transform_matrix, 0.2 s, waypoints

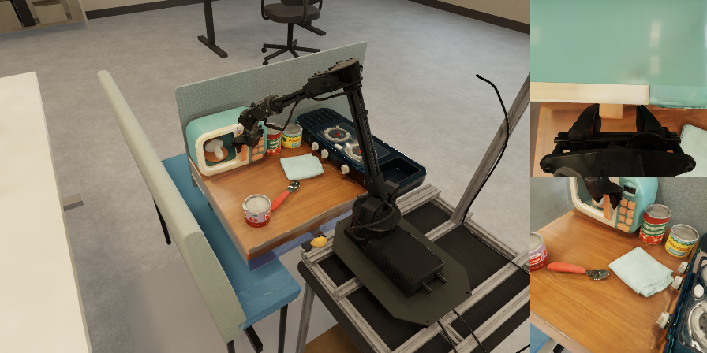R 416 104 92, 42 1 -91, 2 -100 0, 39. Camera -306 438 664, 66 -37 -66, -49 -87 0
matrix: 0.905 0.024 0.425 0.416 0.021 -1.000 0.010 0.104 0.425 0.000 -0.905 0.092; gripper: 0.039

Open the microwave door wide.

matrix: 0.906 0.027 0.423 0.409 0.026 -1.000 0.010 0.103 0.423 0.002 -0.906 0.091
